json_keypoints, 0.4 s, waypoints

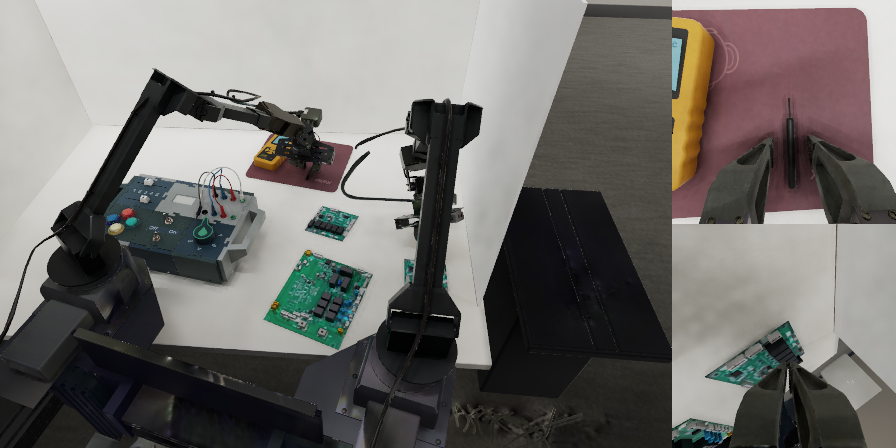R 314 -299 41, -55 -39 -74, -14 -83 54, 0. L 551 70 17, 43 -1 -90, -1 -100 1, 31. Camera -368 -282 819, 66 20 -72, 29 -96 0
{"right": {"points": [379.8, -252.9, 130.1, 315.3, -290.9, 35.9, 312.6, -307.6, 46.6]}, "left": {"points": [499.6, 71.0, 125.7, 550.6, 44.2, 17.4, 550.9, 95.7, 17.0]}}

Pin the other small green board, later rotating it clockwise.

{"right": {"points": [385.7, -258.3, 115.6, 320.0, -294.9, 21.5, 316.9, -311.5, 32.3]}, "left": {"points": [499.6, 71.0, 125.8, 550.7, 44.4, 17.5, 551.0, 95.5, 17.1]}}
